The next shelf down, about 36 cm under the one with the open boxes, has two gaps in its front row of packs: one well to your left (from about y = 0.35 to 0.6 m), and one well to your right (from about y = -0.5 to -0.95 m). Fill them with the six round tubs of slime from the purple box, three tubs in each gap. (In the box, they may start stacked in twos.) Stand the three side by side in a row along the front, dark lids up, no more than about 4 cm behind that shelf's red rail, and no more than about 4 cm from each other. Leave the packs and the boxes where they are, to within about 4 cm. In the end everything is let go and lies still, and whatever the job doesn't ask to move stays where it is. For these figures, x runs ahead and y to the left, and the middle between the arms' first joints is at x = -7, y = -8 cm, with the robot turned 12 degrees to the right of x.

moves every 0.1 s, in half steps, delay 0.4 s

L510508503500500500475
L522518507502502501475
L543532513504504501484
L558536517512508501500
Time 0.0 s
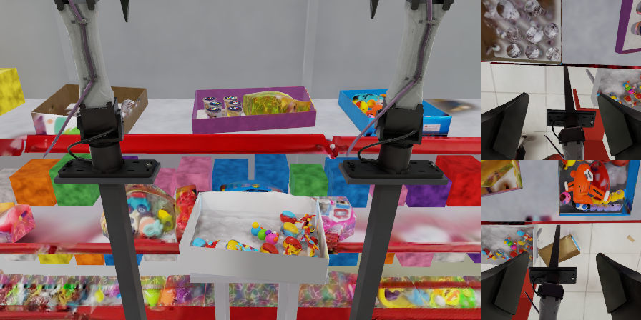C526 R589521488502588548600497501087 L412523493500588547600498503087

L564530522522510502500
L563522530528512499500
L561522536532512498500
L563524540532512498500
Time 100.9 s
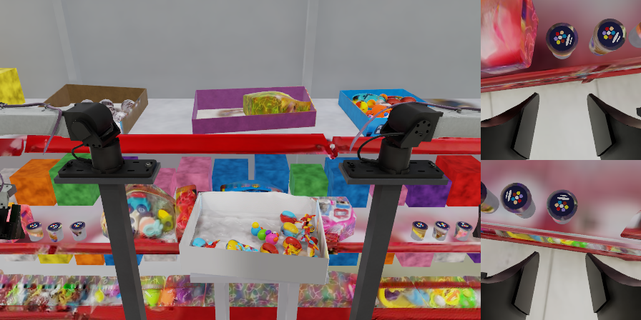C526 R683675469491558581599496513060 L322675470512561578599498487060

R496504499
R496504499
R496504499
R494504501
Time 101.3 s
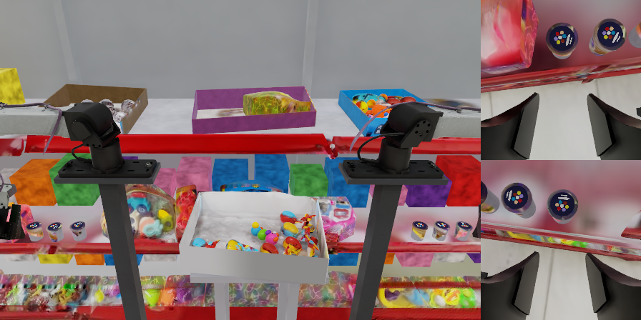C526 R683675469491558581599497513060 L322675470512561578599498487060

R494504501
R494504501
R496504502
R496504502
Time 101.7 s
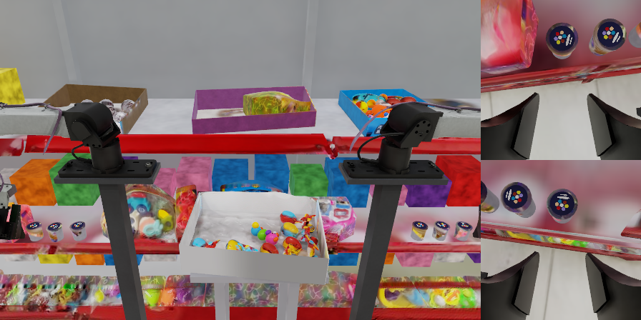C526 R683675469491558581599497513060 L322675470512561578599498487060

R494504501
R496504502
R496504502
R496504502
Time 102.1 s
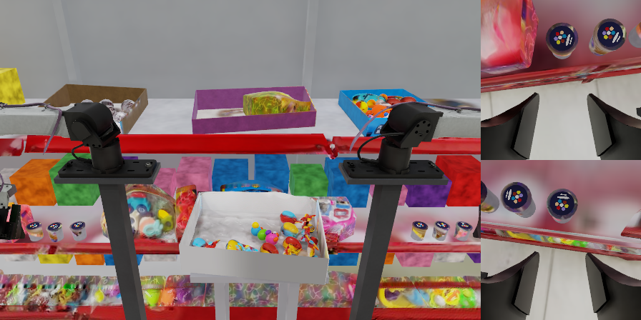C526 R683675469491558581599497513060 L322675470512561578599498487060

R497504500
R497504500
R497504500
R497504500
R496504499
R497504500
R497504500
R497504500
done
